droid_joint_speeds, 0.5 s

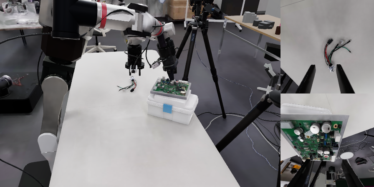R joints -101 -15 92 -49 105 -67 3, 480 1 209, 28 -15 -95, 47 88 0, 76. L joints -76 63 -96 -101 -116 -51 -55, 299 249 113, 1 3 -100, -98 21 0, 49. Camera 124 -1061 749, 14 85 -51, 99 -16 0

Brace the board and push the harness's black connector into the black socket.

[0.00, 0.00, 0.00, 0.00, 0.00, 0.00, 0.00, 0.13, 0.00, 0.00, 0.00, 0.00, 0.00, 0.00, 0.00, 0.43]
